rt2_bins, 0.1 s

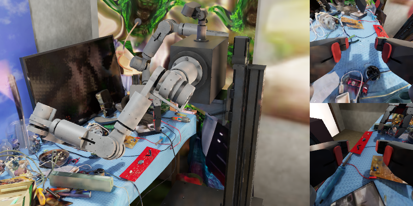R 266 19 108, -33 82 -47, 93 37 0, 106. L 367 265 68, -15 -81 -56, -98 19 0, 106. Camera -420 1593 866, 35 -87 -34, -93 -37 0

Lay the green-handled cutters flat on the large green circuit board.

0 128 128 128 128 128 128 0 128 130 131 131 128 128 2
